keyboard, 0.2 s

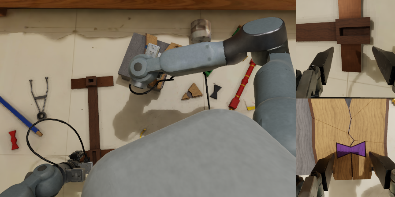R 14 1055 345, 10 96 27, 93 1 -36, 53. L -259 1107 -20, 16 97 20, 5 19 -98, 56. Camera 1203, 0 98 22, 100 0 0

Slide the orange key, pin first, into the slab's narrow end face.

R> x1 L> a16 f4 s21 e2 j4 x1
